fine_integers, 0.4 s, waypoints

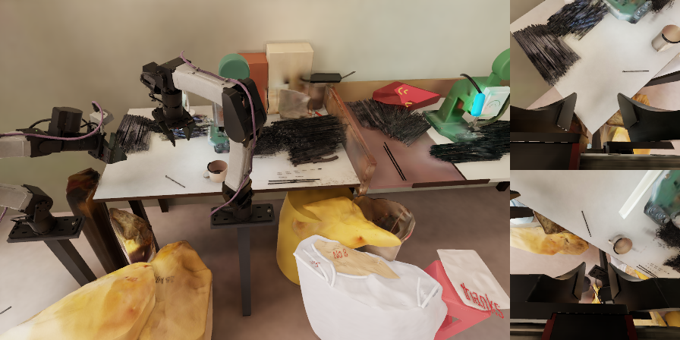R 178 -120 210, 27 15 -95, 53 -85 1, 47. L 222 115 138, 64 -56 -53, -66 -75 0, 87. Camera -640 -297 818, 73 -6 -68, -8 -100 0
17822,-12026,21018,-29147,-8412,-4622,4654,22218,11507,13806,23178,-8833,12918,8664

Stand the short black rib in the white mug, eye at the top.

17495,-6293,15716,-29024,-10498,-2460,3520,22505,18867,17031,24600,-7871,12410,8658
